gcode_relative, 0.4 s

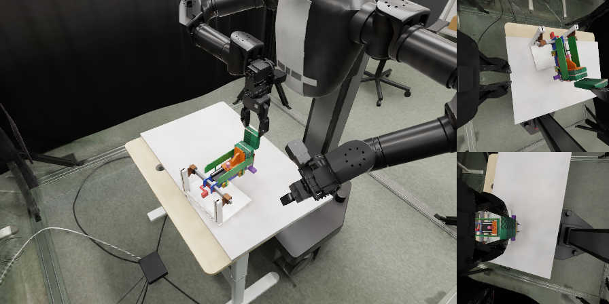R 235 -8 239, 2 0 -100, -16 99 0, 61. L 300 270 174, -5 -42 -91, -99 13 0, 20. Camera 788 645 964, -40 -59 -70, -83 56 0

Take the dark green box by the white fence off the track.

T1 G91 G1 X0.6 Y-1.9 Z-0.2 A-0.1 B0.0 C0.1 S19.7
T2 G91 G1 X0.0 Y0.0 Z0.0 A0.0 B0.0 C0.0 S21.2
